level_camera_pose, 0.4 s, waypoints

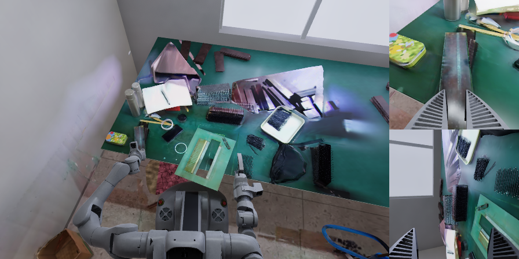R 230 1150 546, 3 35 94, -1 94 -35, 119. L -378 1376 751, -12 74 66, 98 0 19, 32. Camera 1420, 0 83 56, 100 0 0
R557788387503535594499594465119 L406844438488574566598500519032

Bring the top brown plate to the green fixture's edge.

L405847439488574566598500519032
